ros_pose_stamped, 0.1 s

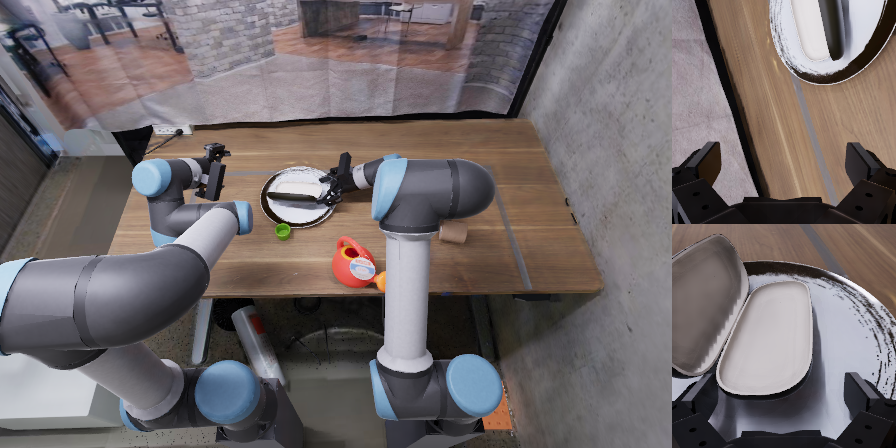R 657 73 29, 14 82 -55, 99 -17 0, 85. L 570 329 237, 68 -28 -68, -61 30 -73, 85. Camera -173 30 1054, 56 -1 -83, -2 -100 -1
right_pose: {position: {x: 0.6572, y: 0.0730, z: 0.0293}, orientation: {x: -0.673, y: -0.569, z: -0.362, w: 0.304}}
right_gripper: {position: 0.0849}
left_pose: {position: {x: 0.5703, y: 0.3288, z: 0.2366}, orientation: {x: -0.494, y: 0.772, z: -0.329, w: 0.229}}
left_gripper: {position: 0.0848}

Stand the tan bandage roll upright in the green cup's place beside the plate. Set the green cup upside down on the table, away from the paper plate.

right_pose: {position: {x: 0.6491, y: 0.0286, z: 0.0640}, orientation: {x: -0.674, y: -0.568, z: -0.362, w: 0.304}}
right_gripper: {position: 0.0850}
left_pose: {position: {x: 0.5518, y: 0.2899, z: 0.2055}, orientation: {x: -0.394, y: 0.868, z: -0.248, w: 0.172}}
left_gripper: {position: 0.0847}
